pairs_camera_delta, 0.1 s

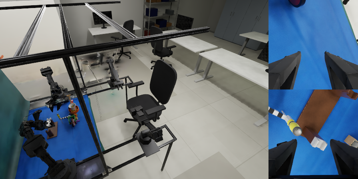R -766 202 1274, -15 94 31, -51 20 -84, 45. L -698 312 1122, 48 28 83, 86 -33 -38, 31. Camera 1182, 0 -77 -63

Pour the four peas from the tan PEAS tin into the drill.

R: position x=-25 y=+27 z=-8 rotation rx=+1.9 ry=-5.9 rz=+1.9 grip=+1 | L: position x=-5 y=+4 z=-5 rotation rx=+6.3 ry=+0.9 rz=-0.6 grip=+1
